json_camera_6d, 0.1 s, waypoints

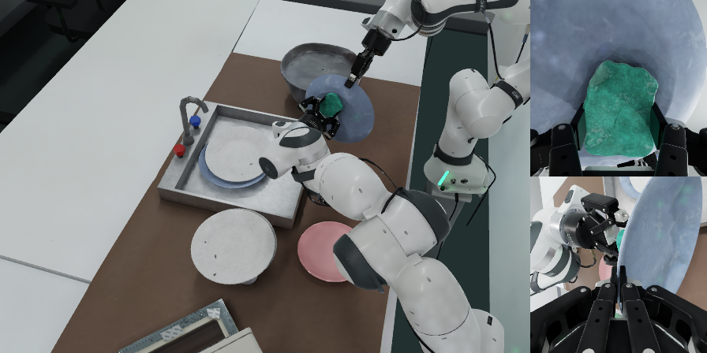R 248 -273 1353, -53 83 14, 27 1 96, 5. L 198 -214 1398, 56 -57 61, -69 -72 -4, 56. Camera 1192, 0 -63 -77
{"right": {"position": [0.248, -0.273, 1.353], "rotation": [-0.799, -0.554, 0.234, 0.274, 0.010, 0.962], "gripper": 0.005}, "left": {"position": [0.198, -0.214, 1.398], "rotation": [-0.463, 0.394, 0.794, -0.690, -0.722, -0.044], "gripper": 0.056}}

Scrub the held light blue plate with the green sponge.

{"right": {"position": [0.244, -0.280, 1.349], "rotation": [-0.793, -0.566, 0.225, 0.271, 0.004, 0.963], "gripper": 0.000}, "left": {"position": [0.196, -0.182, 1.431], "rotation": [-0.458, 0.402, 0.793, -0.683, -0.730, -0.024], "gripper": 0.017}}
